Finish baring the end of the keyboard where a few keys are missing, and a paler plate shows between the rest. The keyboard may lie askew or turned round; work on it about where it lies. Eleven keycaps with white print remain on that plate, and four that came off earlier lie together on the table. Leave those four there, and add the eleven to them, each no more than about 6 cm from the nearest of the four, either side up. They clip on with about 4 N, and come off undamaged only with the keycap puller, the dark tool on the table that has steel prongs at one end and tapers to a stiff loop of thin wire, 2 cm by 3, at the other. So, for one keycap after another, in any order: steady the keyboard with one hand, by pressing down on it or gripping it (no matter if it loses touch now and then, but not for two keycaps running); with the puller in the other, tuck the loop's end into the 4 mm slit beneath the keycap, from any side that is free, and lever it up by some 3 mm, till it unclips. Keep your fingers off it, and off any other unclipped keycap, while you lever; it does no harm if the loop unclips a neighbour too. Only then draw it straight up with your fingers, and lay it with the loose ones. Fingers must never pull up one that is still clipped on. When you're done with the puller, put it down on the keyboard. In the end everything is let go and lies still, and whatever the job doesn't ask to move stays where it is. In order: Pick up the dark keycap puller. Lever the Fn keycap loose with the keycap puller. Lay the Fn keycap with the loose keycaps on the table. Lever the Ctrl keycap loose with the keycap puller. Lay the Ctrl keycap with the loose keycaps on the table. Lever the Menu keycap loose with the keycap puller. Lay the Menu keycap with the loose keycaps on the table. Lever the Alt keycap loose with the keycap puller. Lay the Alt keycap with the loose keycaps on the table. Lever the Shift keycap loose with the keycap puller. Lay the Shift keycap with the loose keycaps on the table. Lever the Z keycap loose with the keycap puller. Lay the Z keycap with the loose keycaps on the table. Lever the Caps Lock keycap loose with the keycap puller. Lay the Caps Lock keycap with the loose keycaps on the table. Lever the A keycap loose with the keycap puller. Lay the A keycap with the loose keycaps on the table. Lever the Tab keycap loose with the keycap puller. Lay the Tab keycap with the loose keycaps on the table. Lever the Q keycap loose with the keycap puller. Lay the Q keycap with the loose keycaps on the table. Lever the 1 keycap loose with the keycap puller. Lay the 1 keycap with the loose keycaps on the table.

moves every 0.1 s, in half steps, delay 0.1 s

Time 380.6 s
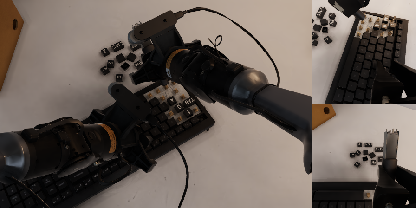C563 R495651355464571561586499552024 L492659316540582540572499431026

L489512491496500507500
L491510492498500506500
L489512491496500505500
L491512492496500505500
L491510492496500505500
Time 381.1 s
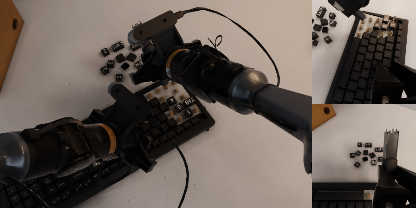C563 R495651355464571561586500552024 L492659316540582541572499431026

L491510492498502506500
L491512492496502507500
L491512492496500507500
L489510491498500506500
R500496500 L489510491496500505500
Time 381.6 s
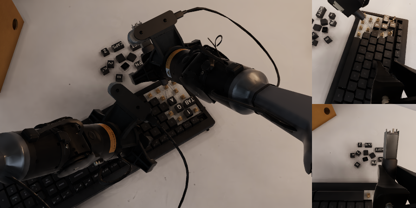C563 R495651355464570561586500552024 L492659316540582540572499431026

R500490500 L489512491495500506500
R500484500502500501490 L491510492498502506500
R500478500 L491512492498502506500
R503466500504502501490 L494502495498500506500
R503460500 L498494499498500506500
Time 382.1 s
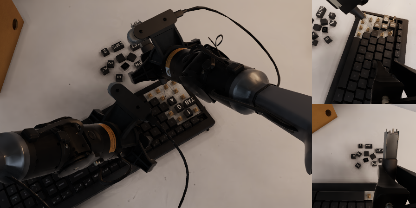C563 R495650355463570561586500552024 L492659316540582540572499431026

R515458508503504500490 L500484503498500506500
R525462514503506500490 L503472505
R547472528501512498490 L512466516493506508500
R571480541500518497490 L520462526491510511500
R582486546498520496490 L529456536492514509500
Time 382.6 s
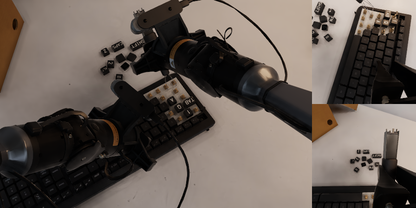C563 R497644358463567565587501549024 L491659316534587535571501429026

R586488544497520497490 L534456546493514508500
R588488543497520497490 L540456554495514506500
R585488540498520499490 L540456557498514506500
R587488537498520499490 L541456560499514504500
R587490534498520499490 L539458558499514504500
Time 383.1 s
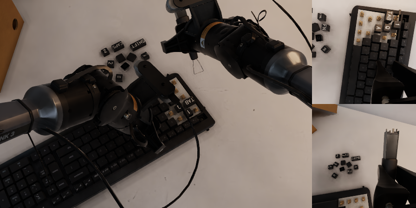C563 R513643367472567569593501538024 L494659321524595520562500422026

R584490532497518497490 L539460556499512504500
R561492522497514497490 L533460545501508498500
R551494515497512497490 L529462539503506497500
R546496511497510497490 L528464538505506497500
R546496511497510497490 L528464541505506497500
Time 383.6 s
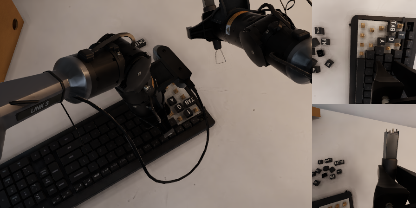C563 R525642372478567571596501529024 L498659326518598511556499417026

R545496510497510497490 L528464538507504495500
R537498506497508497490 L524462537508504494500
R530498505497506497490 L523462534508502494500
R529498504497506497490 L522462533508502494500
R529498504497506497490 L522464533509502492500
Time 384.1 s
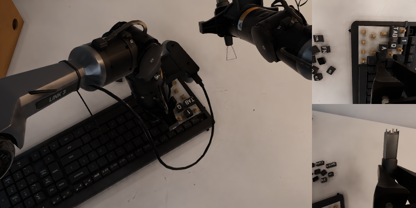C563 R532642374482567572597500524024 L500660329514599506553498415026

R527498503497506497490 L520464531509502492500
R524498503497506497490 L520464531509502492500
R520500502 L519464530509500492500
R516498500 L517464529511500491500
R513500498 L517464526514500491500
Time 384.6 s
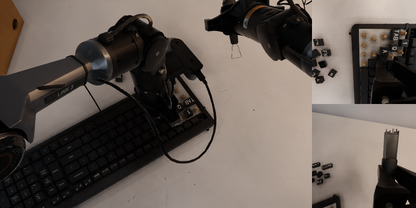C563 R535642375483566573598501522024 L500660330512599504551497414026

R511500499 L517464526514498491500
R511498499 L517464526512498489500
R511500499 L517464526512498489500
R508498499 L516466525512500489500
R506498500 L513472519509498492500
R503498500 L508478512508500494500
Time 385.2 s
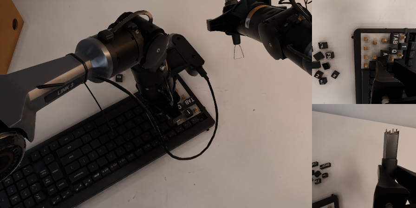C563 R536642375485568572598500521024 L502659332514599506551498414026

L505484507
L503492503
L500498500
hold
hold
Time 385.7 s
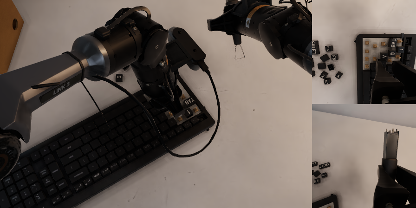C563 R536642375485568572598499521024 L503656334517598509551499414026

L513506506
L525512514
L526514515502500501500
L514526502
L505534491495500506500
L502530491493500505500
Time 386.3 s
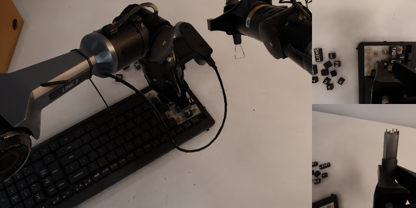C563 R536642375485568572598499521024 L506656337518598512551501414026

L502526491495500503500
L501520493
L502516494
L502516494
L501516493
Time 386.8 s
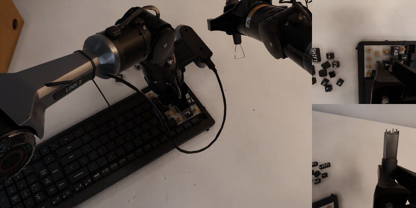C563 R536642375485568572598499521024 L506658336517598511551501414026

L502512494496500502495
L502508494496500502495
L502504494499500502495
L503500497499500502495
L501500496500498500495
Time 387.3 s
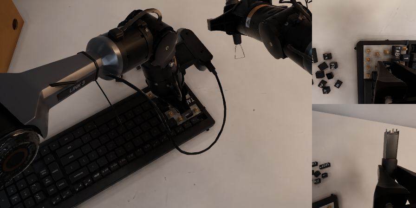C563 R536642375485568572598499521024 L506660336516598510550500414020

L500500497500498500495
L500500500500498500495
L497500500500500500495
L496500502500500500495
L499500502500500500495
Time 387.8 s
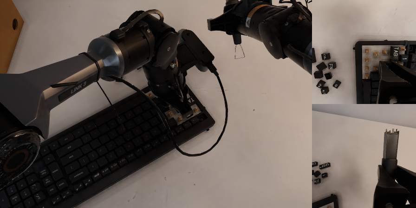C563 R536642375485568572598499521024 L506660335516598509551500414014

L499500502500500500495
L499494502500500500508
L500488503501500498500
L502486504
L503484505
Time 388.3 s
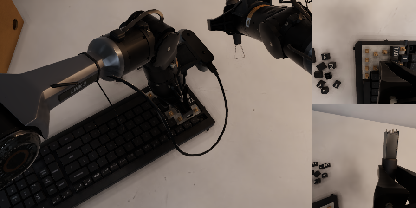C563 R536642375485568572598499521024 L506660335516598509551500414014

L502482507
L503482505503500497500
L503482505
L502482507
L502480507
L502478507504500495500
L502476507504500495500
L502476507
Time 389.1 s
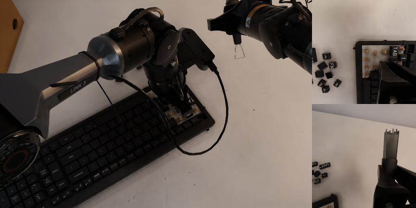C563 R536642375485568572598499521024 L506659335516598509551500414014

L502478507
L502482507
L502482507
L502482507
L502482507
L503482505
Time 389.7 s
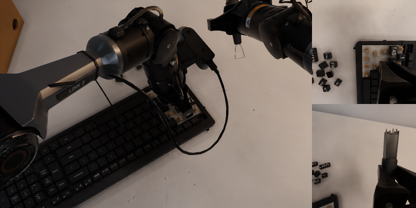C563 R536642375485568572598499521024 L506658335516598510551500414014

L505488504
L502496501
hold
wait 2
L479500511
L459496525
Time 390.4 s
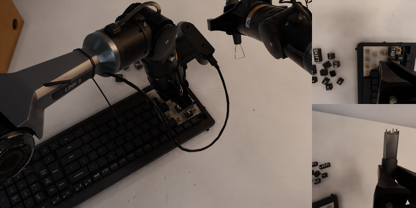C563 R536642375485568572598499521024 L507656336518598511551500414014

L439496536
L423498542
L422502540499500504500
L420506539
L420508539496502505500
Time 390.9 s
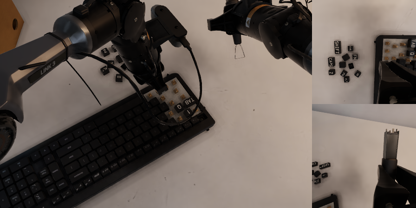C563 R536642375485568572598499521024 L494654346518598512552501415014

L423508536495502503500
L423510536495502503500
L425514540
L425520540
L429534538495502503500
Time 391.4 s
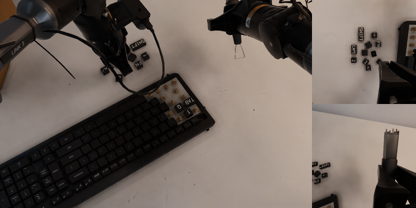C563 R536642375485568572598499521024 L479654355518598512552501415014

L430544537495502503500
L433548534495502503500
L456546520495502503500
L479542508
L499536502
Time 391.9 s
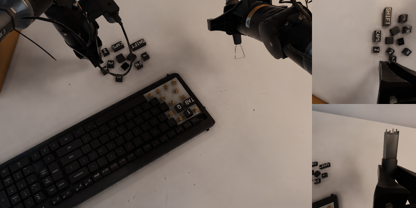C563 R536642375485568572598499521024 L466660362516598511552500415014

L503530500
L503526497
L502522494
L502522494497500500514
L501520493496500502507
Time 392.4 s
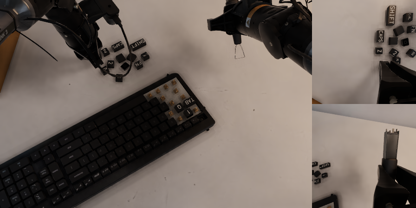C563 R536642375485568572598499521024 L466661363517598511552501415016

L501520493
L501516493
L502512494
L503506497
hold
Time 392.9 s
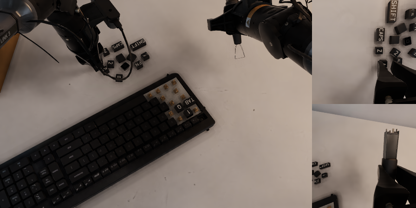C563 R536642375485568572598499521024 L466664362516598510552500415021

L500484500
L500466500
L516454482505496497506
L535442464508492494506
L548436449512488492500
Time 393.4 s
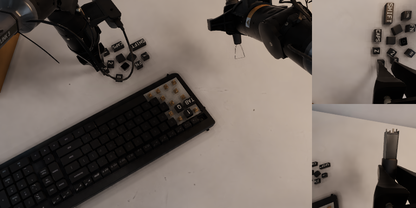C563 R536642375485568572598499521024 L467661360517598510552500415024

L538452466511490494500
R488498495499496502490 L536466462512488492500
R477498490499494502490 L537474452514486491500
R466498484499490502490 L544476441515484489500
R472500486499492502490 L536476459512488492500
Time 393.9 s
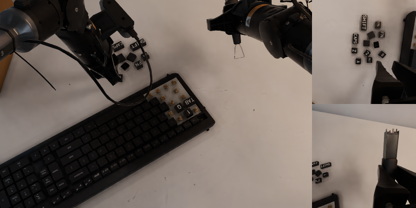C563 R535641375484568572598500522024 L476655349520597517558502419026

R459502477499490502490 L531480458514488491500
R447506469499488502490 L529484449515486489500
R437508463499484502490 L533486433516484488500
R450508472499488502490 L525486453514488491500
R451506470500488500490 L523488453513490488500
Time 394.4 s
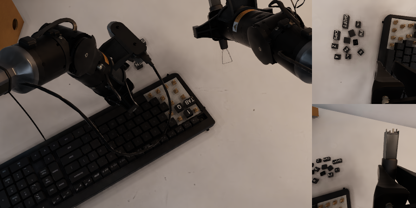C563 R527641370478568570596500530024 L483654336524594525565504424026

R447506467500486500490 L524490446516490485500
R441508461500484500490 L528492432516488482500
R453508469500488500490 L522490450513490485500
R448508465499486502490 L524492452510492482500
R442508460497484500490 L528494447510494480500
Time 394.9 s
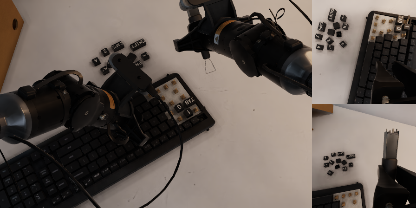C563 R517641365472568568593500538024 L487655324529590533570504428026

R442510457498484499490 L530496441510494480500
R443510455500484500490 L520492465508496485500
R451512459499486502490 L512488489506498490500
R458510466500488500490 L507486504505500494500
R465510470500490500490 L505486504
